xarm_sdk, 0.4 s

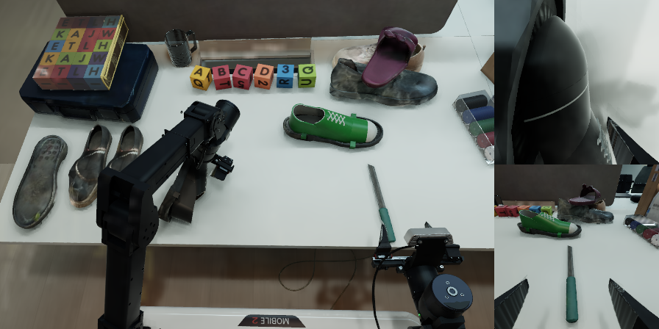R 239 -285 110, 97 5 -24, 5 -100 0, 88. L 419 199 54, 11 38 -92, -33 -86 -39, 87. Camera -1 -4 853, 46 8 -88, 4 -100 -6
right.set_servo_cartesian([238.9, -285.3, 110.2, 179.1, -76.0, 3.7])
right.set_gripper_position(850)
left.set_servo_cartesian([419.2, 199.4, 53.6, -156.9, 1.5, -20.4])
left.set_gripper_position(846)

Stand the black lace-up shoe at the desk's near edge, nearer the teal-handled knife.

right.set_servo_cartesian([238.9, -285.4, 110.3, 179.1, -76.0, 3.7])
left.set_servo_cartesian([419.6, 199.3, 48.8, -158.0, 1.4, -20.9])
left.set_gripper_position(445)
